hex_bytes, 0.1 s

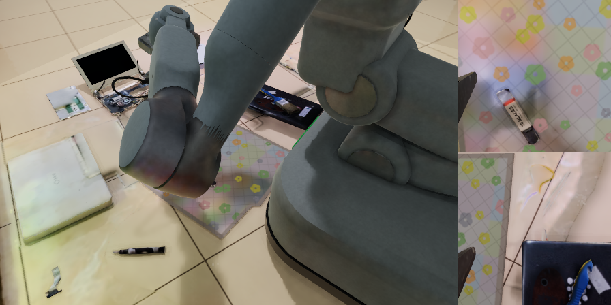R 63 482 1032, -39 92 7, 48 14 87, 101. L -170 559 696, -17 96 24, 61 -9 79, 101. Camera 775, 0 72 70, 100 0 0

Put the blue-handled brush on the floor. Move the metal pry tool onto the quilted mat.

7BE8257C975568486C0007BE7FD7FA81478380C000
